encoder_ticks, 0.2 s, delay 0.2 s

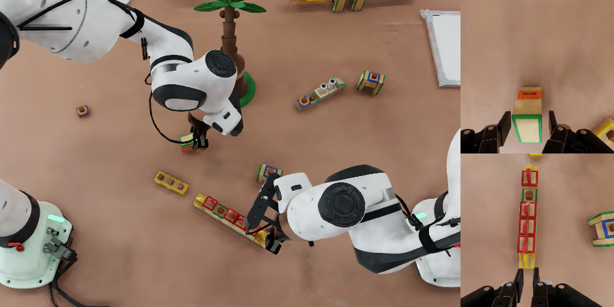R joints 58 -7 38 -158 -13 164 46, -31 -88 132, 13 23 -97, 89 -46 1, 17. L joints -30 26 -32 -126 28 131 0, 242 113 51, -4 25 -97, -99 -14 0, 50. Camera -236 -6 1048, 40 2 -92, 0 -100 -2
2708,1968,2484,250,1904,3915,2577,17,1711,2343,1680,611,2364,3534,2046,50

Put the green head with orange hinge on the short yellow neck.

2708,1968,2484,250,1904,3915,2577,17,1695,2365,1695,624,2377,3537,2028,50
